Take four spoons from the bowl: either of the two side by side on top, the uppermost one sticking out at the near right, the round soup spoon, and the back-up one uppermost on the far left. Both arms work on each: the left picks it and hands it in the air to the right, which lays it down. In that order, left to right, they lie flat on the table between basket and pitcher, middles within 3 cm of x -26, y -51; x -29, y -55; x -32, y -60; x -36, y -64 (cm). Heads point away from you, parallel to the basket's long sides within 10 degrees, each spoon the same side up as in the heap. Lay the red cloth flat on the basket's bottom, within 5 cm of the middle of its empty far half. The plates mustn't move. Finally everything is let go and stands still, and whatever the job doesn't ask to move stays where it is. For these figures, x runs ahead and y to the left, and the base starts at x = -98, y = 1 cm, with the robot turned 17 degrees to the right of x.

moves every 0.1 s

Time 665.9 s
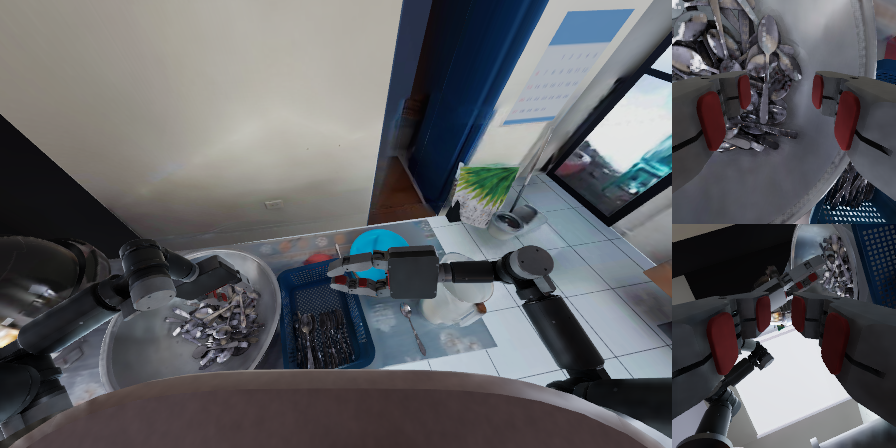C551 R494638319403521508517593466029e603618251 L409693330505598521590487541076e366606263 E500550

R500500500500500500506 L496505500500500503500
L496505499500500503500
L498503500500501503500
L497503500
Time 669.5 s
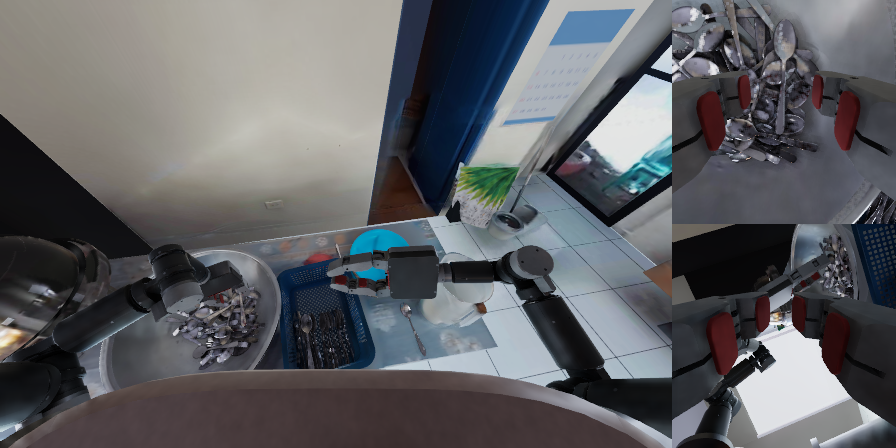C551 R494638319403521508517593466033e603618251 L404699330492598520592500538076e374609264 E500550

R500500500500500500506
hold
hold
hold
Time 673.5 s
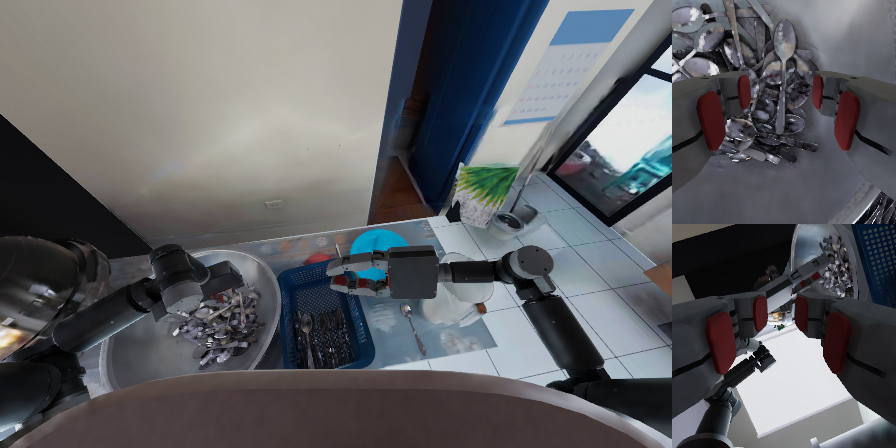C551 R494638319403521508517593466036e603618251 L404699330492598520592500538076e374609264 E500550

hold
hold
R500499499500500500507
hold
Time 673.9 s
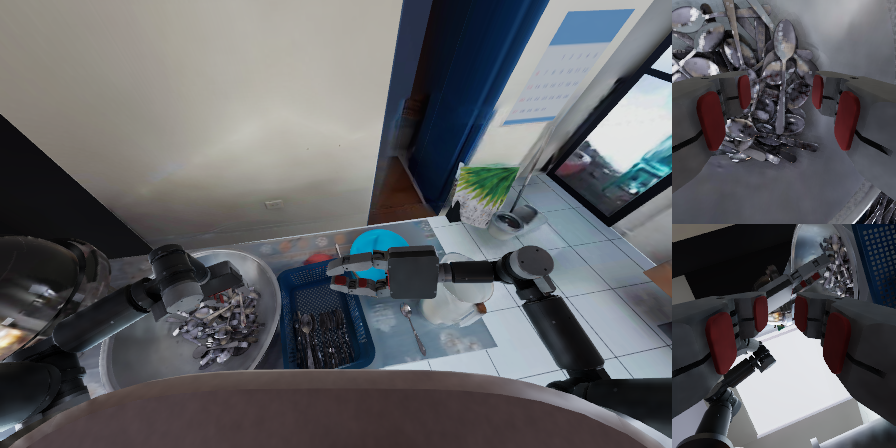C551 R494638319403521508517593466033e603618251 L404699330492598520592500538076e374609264 E500550

hold
R500500500500500500505
hold
hold
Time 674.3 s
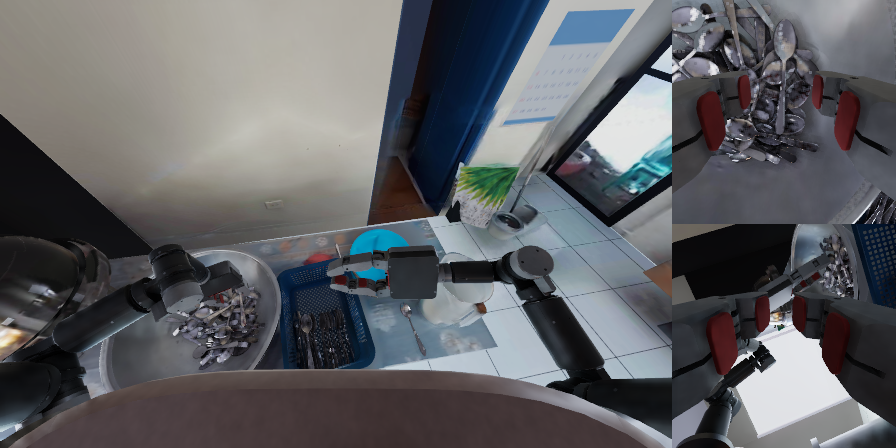C551 R494638319403521508517593466032e603618251 L404699330492598520592500538076e374609264 E500550

hold
R500500500500500500505
hold
hold
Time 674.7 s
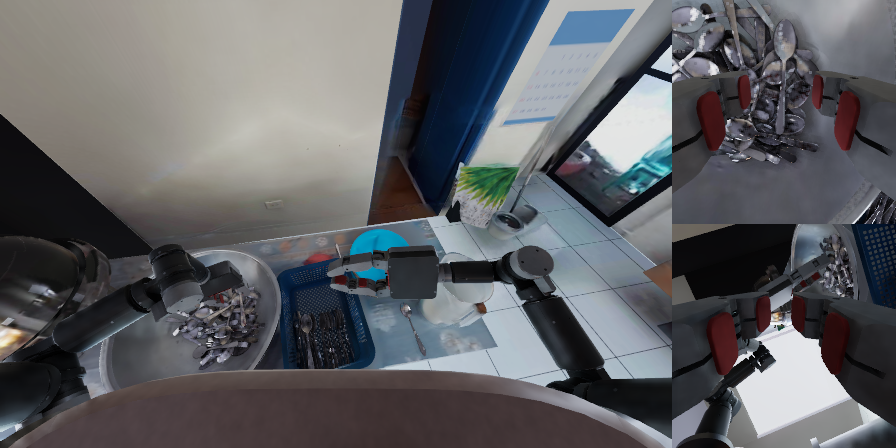C551 R494638319403521508517593466033e603618251 L404699330492598520592500538076e374609264 E500550

R500499500500500500506
hold
hold
L501505498502500501460
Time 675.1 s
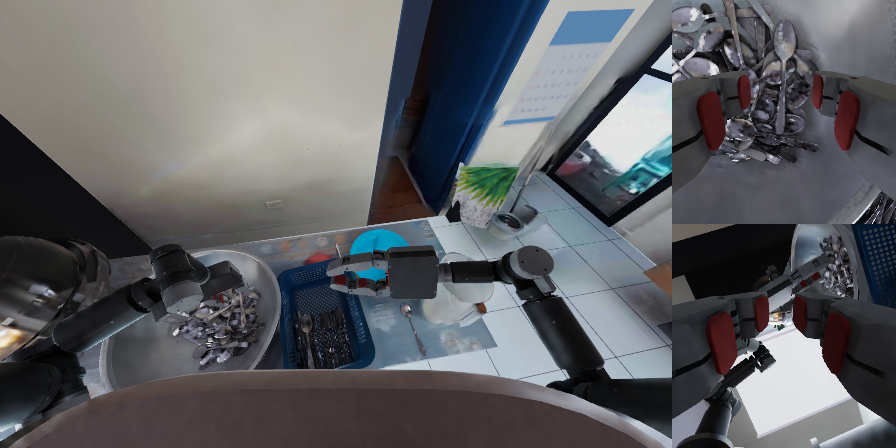C551 R494638319403521508517593466035e603618251 L404699330491598520592500539055e374609264 E500550

L502510497503501501460
L502512495503501501500
L500511496503501501507
R500500500500500500507 L501510495502501501500
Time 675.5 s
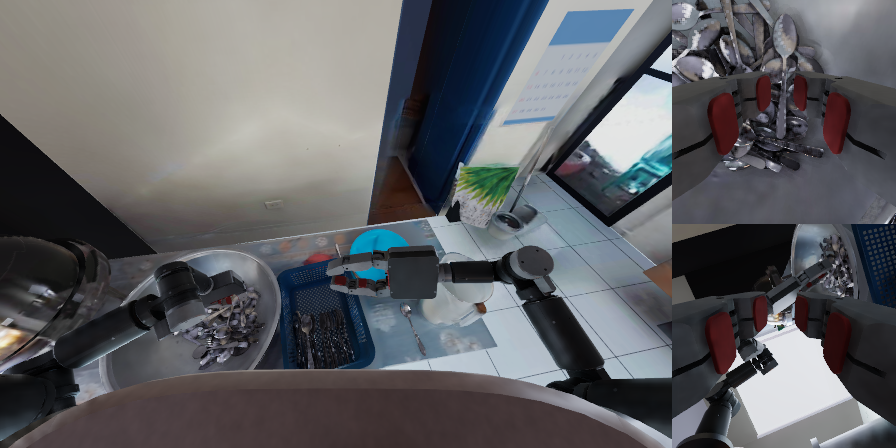C551 R494638319403521508517593466036e603618251 L404704329490596525593500537027e374612259 E500550

L501508496502501501500e508508488
L501506497501501501507e509508489
L502506497
L501506498501500501500
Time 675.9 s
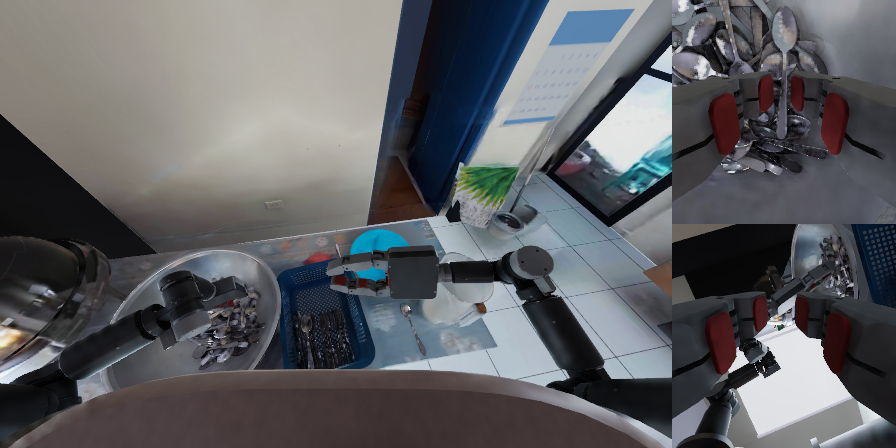C551 R494638319403521508517593466035e603618251 L405707328489596526593500536027e376615255 E500550

L501505498502500501505
L502505498502501500506
R500499500500500500506 L501505498
L500504498e507505490
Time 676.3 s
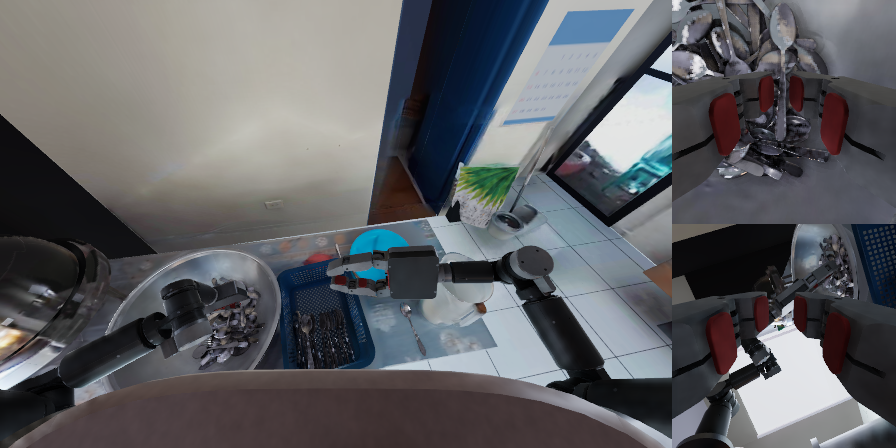C551 R494638319403521508517593466031e603618251 L406709327489595529594500535029e376616252 E500550

L500503498501500501508e509506490
R500500500500500500507 L501503498
L501503498
L501503499501500500507
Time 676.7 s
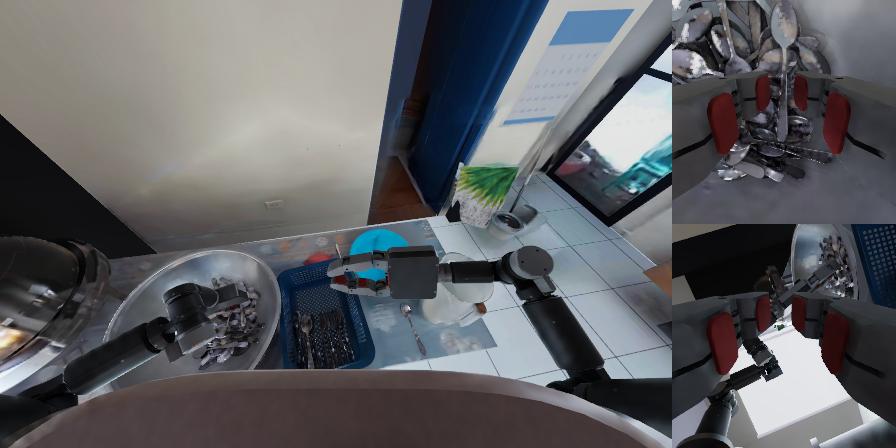C551 R494638319403521508517593466033e603618251 L405710327488595530594500535033e378617250 E500550

R500499500500500500507 L501502499
L500502499
L500502500501501501506e506503493
R500499500500500500505 L500502499501501501506e507504492
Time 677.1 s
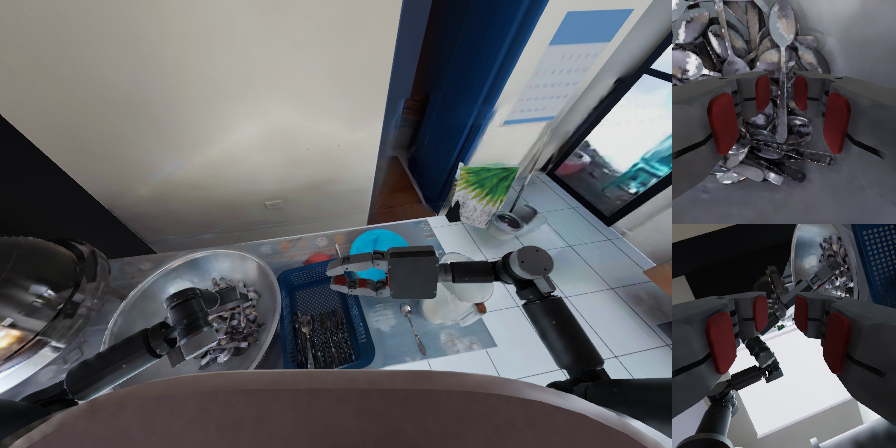C551 R494638319403521508517593466036e603618251 L406711326488594531594501534031e379618248 E500550

L501503498
L500502499
L500501499501500500508
L500502499
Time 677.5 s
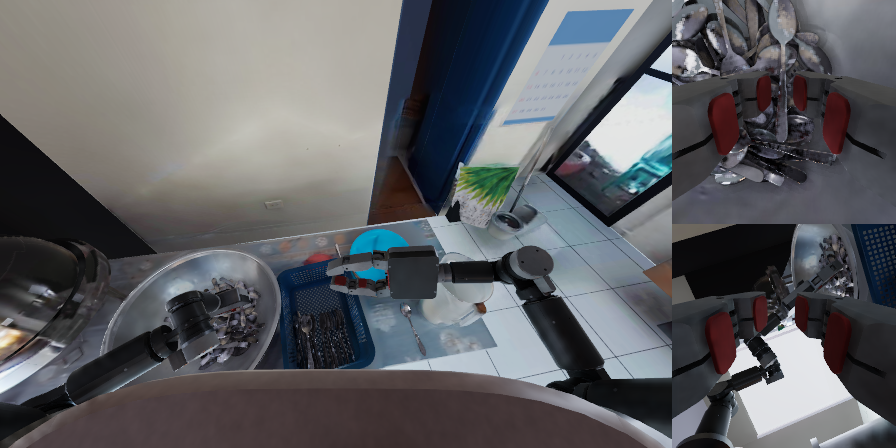C551 R494638319403521508517593466035e603618251 L406712326488594532594500534027e379619246 E500550

L501502499
L501501500501500500508
hold
Le504501496
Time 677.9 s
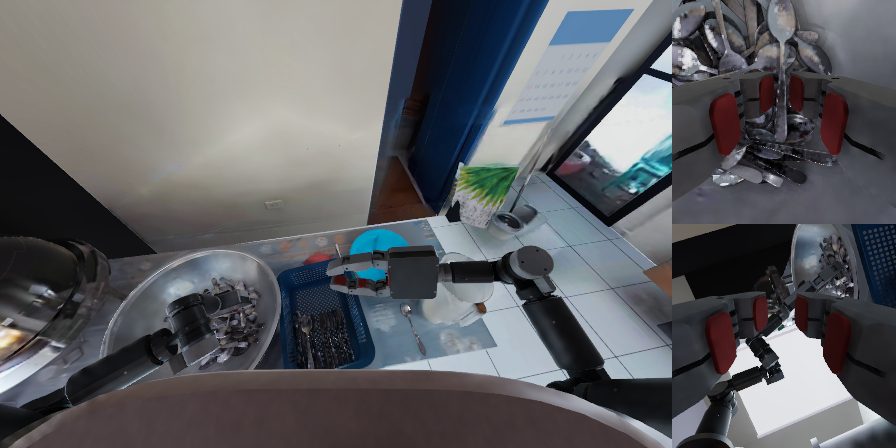C551 R494638319403521508517593466033e603618251 L406713326488594533594500534027e379619245 E500550

L499500500500500500506e505501497
hold
hold
L500499500500500500505
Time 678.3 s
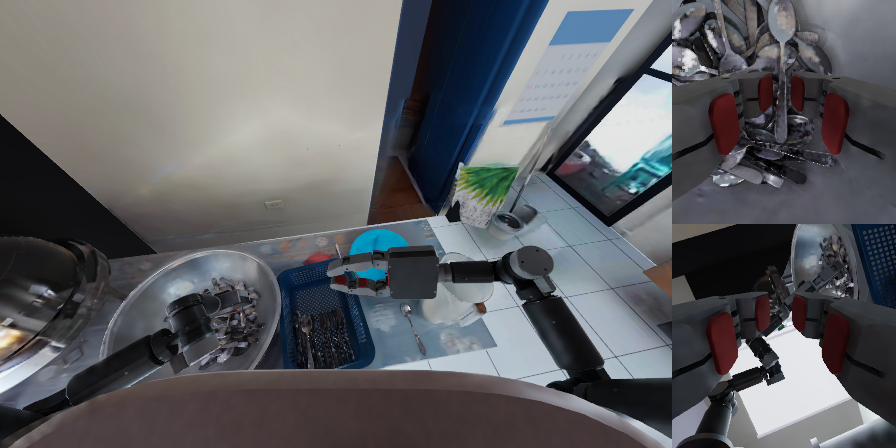C551 R494638319403521508517593466033e603618251 L406713326488594533594500534030e380619245 E500550

L500499500500500500507
hold
hold
L500500500500500500506
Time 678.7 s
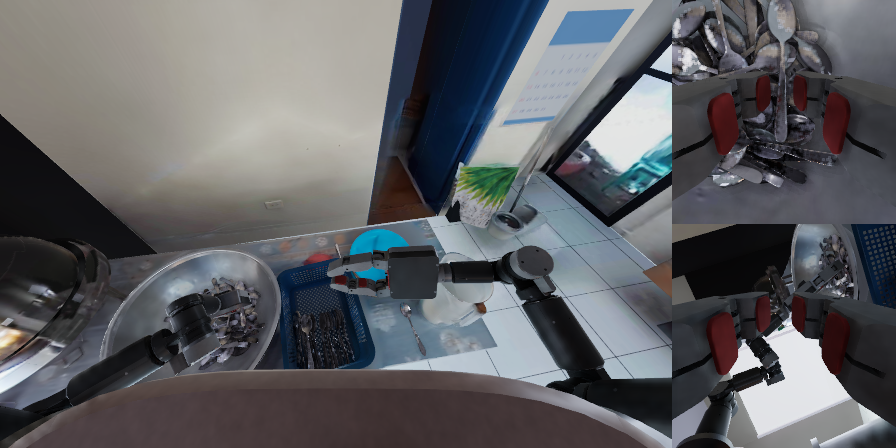C551 R494638319403521508517593466033e603618251 L406713326488594533594500534032e380619245 E500550

R500500500500500499506
hold
L500499500500500500505
R500500501500500500505 L500499500500500500506
